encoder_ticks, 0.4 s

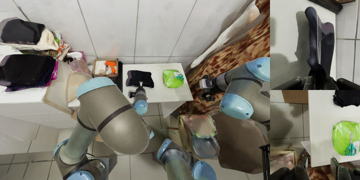R joints 52 -113 122 -111 -81 56, 399 -361 263, 26 0 -96, 96 -4 26, 46. L joints 34 -50 125 -211 -51 59, 585 -51 49, 84 -11 -53, 52 -6 85, 10. Camera 144 48 798, 46 -6 -89, -6 -100 3
2640,759,3437,787,1123,2684,46,2436,1476,3466,-354,1468,2721,10

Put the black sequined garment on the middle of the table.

2640,759,3437,787,1123,2684,46,2406,1520,3488,-425,1505,2714,3
